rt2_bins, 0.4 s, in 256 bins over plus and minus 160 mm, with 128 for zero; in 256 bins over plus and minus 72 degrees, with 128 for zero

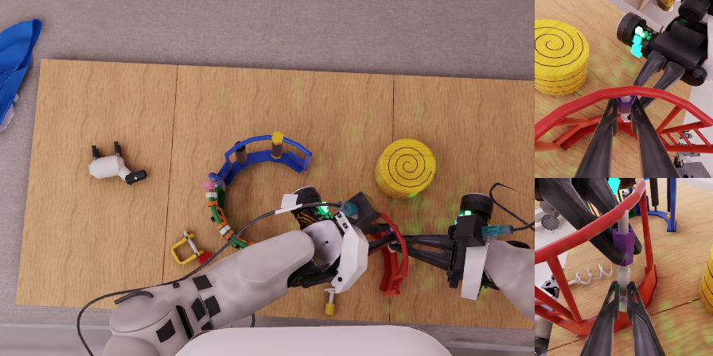R 227 -148 77, 23 95 -19, 92 -27 -27, 8. L 237 -130 108, 23 -84 -49, -86 -41 31, 12. Camera 141 26 1058, 18 0 -98, -3 -100 0

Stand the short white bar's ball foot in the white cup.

0 128 128 128 128 128 128 255 129 128 128 128 128 128 255
